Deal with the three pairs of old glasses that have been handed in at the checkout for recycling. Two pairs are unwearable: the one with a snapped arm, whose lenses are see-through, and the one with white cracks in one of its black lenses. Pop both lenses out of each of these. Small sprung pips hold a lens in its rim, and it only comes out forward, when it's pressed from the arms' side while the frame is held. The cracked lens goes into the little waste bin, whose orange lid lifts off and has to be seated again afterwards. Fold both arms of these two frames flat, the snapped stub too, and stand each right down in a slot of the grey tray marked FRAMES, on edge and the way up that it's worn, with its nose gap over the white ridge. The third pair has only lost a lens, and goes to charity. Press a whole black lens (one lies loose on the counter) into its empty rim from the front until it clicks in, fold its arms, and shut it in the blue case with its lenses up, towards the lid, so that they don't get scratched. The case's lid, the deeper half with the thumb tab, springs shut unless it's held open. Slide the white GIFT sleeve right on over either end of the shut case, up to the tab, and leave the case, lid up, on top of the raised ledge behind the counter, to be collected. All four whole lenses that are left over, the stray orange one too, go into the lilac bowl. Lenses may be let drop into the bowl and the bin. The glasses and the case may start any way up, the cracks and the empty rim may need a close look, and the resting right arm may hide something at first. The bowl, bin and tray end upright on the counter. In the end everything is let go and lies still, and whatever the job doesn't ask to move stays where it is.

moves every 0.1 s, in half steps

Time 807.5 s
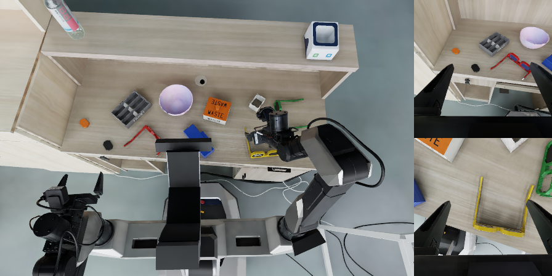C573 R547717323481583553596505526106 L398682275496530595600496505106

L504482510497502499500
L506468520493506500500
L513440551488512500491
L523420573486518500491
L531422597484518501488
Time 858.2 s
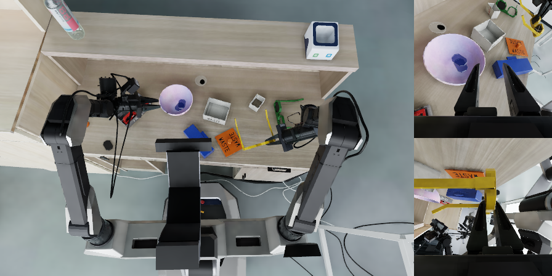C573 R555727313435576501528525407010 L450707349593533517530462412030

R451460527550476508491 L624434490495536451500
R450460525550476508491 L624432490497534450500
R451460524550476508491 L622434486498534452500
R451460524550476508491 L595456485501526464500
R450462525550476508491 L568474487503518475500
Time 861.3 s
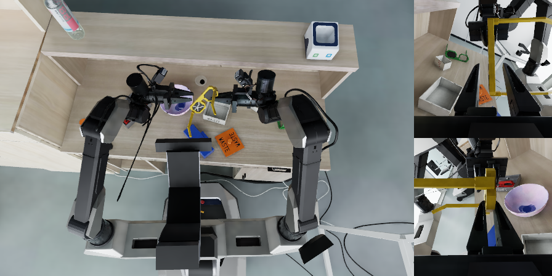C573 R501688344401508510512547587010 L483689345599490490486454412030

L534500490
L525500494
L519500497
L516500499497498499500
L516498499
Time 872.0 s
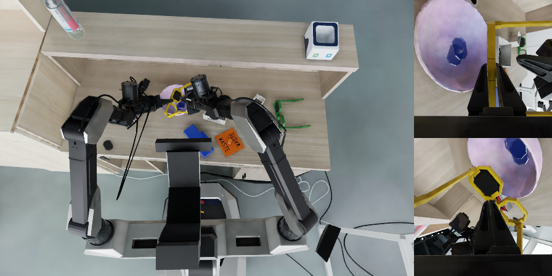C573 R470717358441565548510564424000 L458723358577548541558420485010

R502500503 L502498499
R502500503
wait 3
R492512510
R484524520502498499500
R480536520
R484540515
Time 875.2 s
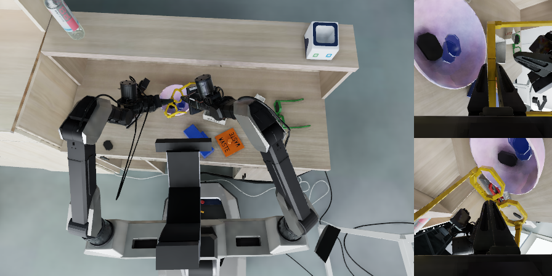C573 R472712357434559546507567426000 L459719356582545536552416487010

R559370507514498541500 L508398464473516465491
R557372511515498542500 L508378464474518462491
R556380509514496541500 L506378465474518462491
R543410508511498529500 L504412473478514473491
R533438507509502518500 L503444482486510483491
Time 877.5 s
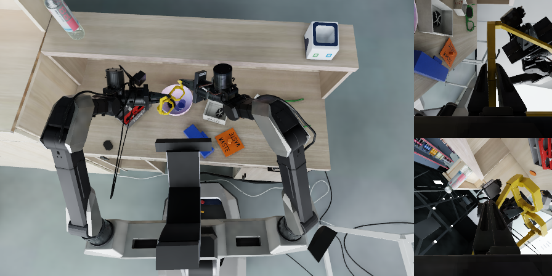C573 R472683356418528550486575435000 L461692346597523512523403505010

R458524449
R465532460
R478532476
R484532482
R489522486
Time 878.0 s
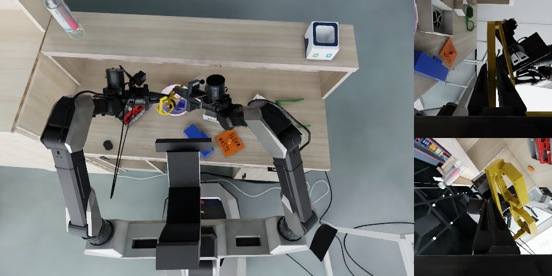C573 R467686351416526549486575436000 L461692346597523512523403505010

R492516488
R507508481
R522504474
R510490453
R493474438
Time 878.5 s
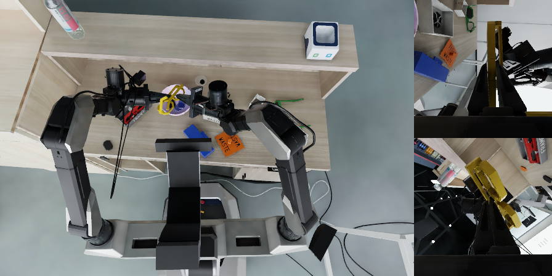C573 R469689345417529548488574434000 L461692346596523513523403504010

R487470454
R477468453
R472468449
R465468442
R462464441
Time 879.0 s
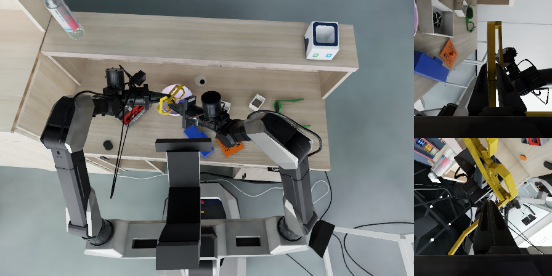C573 R463682333417529548488574434000 L461692346596523513523403504010

R464466440
R465468442
R463474472
R459480503
R480484532
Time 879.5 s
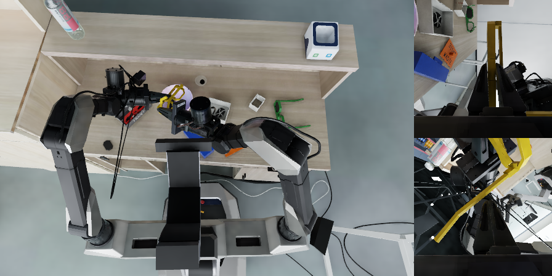C573 R456675327416527548487575435000 L461692346596523513523403504010

R504498543
R524516556
R530524559
R524526544
R514530529
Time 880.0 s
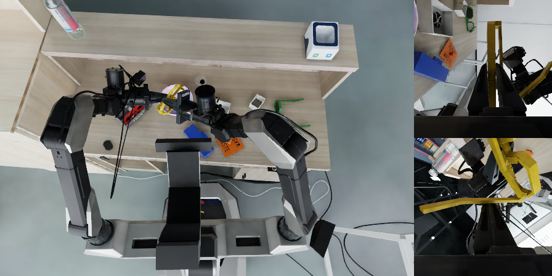C573 R459678337416527546487574434000 L461692346596523513523403504010

R508530523
R507534522
R507532519
R503522512
R501520509
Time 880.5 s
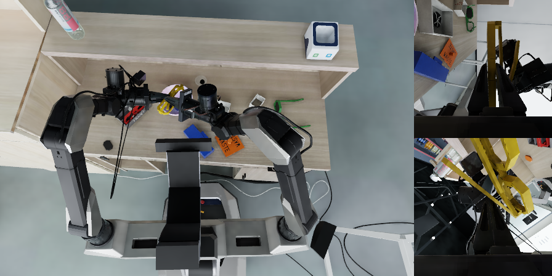C573 R460683340416526547487574435000 L461692346596523513523403504010

R499520506
R500524504
R500520504
R502522503
R500526504
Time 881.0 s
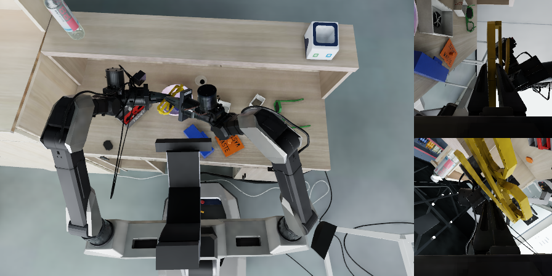C573 R460685342416525548486575435000 L461692346596523513523403504010

R501524502
R500520500
R502514499
R502512499
R502512499
R502512499
R502512499
R502510499
R502510499
R500508500
R501508502
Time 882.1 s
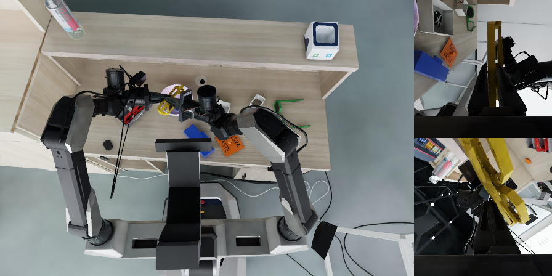C573 R460686342416526547487575435000 L461693346596523512523403505010

R502506499
R502506499
R500504500
R503500501
R504494500
R526492486 L492502503505500504491
R547488473 L484506505509502506491
R561504466505494482514 L454526520520504520491
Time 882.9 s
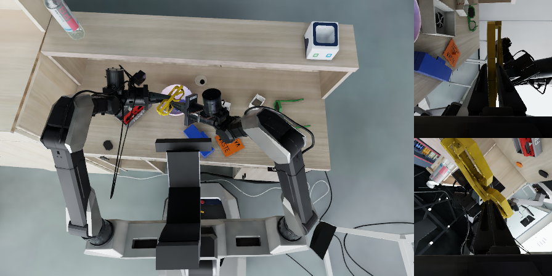C573 R467692338418534546493574433002 L459693346596526511526404496010

R563510469513488468508 L426548528529504534491
R565514472517484460510 L411564535526502540491
R565526475519480452505 L412570533526502540491
R565538475518480446512 L415568530528504539491
R563538476519480448509 L414566529528504539491
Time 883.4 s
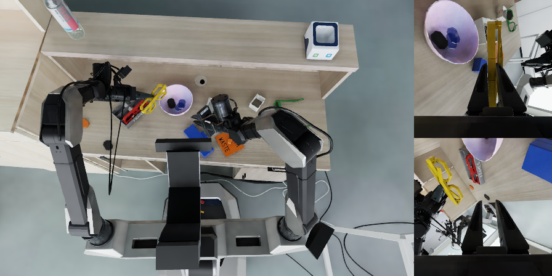C573 R485707329435566538541573445019 L440704355584551519555424464010

R559540474519480448512 L413566527525504539491
R559544474518480446509 L412566525526504538491
R557546473518478446513 L412568525528504539491
R554548473519478448509 L412568525529504538491
R550550470517478449506 L414568522529504538491
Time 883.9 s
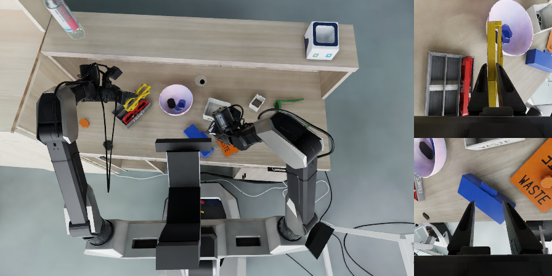C573 R505724322472587540583543464038 L420717363564569534572462442010

R549556469515478445500 L413570520528504539491
R546556471516478447500 L415568519526504538491
R543558470517478449500 L415568519525504536491
R528546477512482464500 L435556510517502527491
R512530485508488479500 L454544503509500518491
